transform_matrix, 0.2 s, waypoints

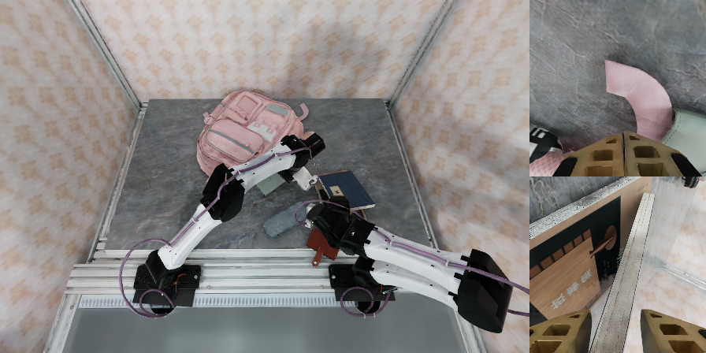R 218 -248 77, 80 -26 -55, 59 11 80, 29. L 374 -90 27, 34 5 -94, -71 66 -22, 0. Camera -114 0 849, 49 0 -87, -1 -100 0
right matrix: 0.150 0.586 0.796 0.218 0.958 0.112 -0.263 -0.248 -0.243 0.802 -0.545 0.077; gripper: 0.029
left matrix: -0.612 -0.714 0.341 0.374 -0.746 0.664 0.051 -0.090 -0.263 -0.223 -0.938 0.027; gripper: 0.000

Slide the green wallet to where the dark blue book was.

right matrix: 0.137 0.598 0.790 0.208 0.964 0.102 -0.244 -0.246 -0.226 0.795 -0.562 0.057; gripper: 0.037
left matrix: -0.593 -0.730 0.340 0.380 -0.757 0.650 0.074 -0.089 -0.275 -0.214 -0.937 0.015
